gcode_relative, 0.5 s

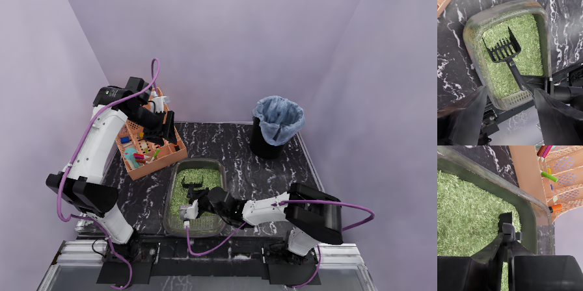R 195 89 121, 36 88 -32, 61 4 79, 6. L 318 171 312, 34 -43 -84, -24 -90 36, 59. Camera -129 -14 809, 65 -1 -76, 1 -100 2

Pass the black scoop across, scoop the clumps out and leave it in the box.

T1 G91 G1 X-0.5 Y0.7 Z0.3 A0.0 B-0.3 C0.1 S0.0
T2 G91 G1 X0.0 Y0.0 Z0.0 A0.0 B0.0 C0.0 S60.0
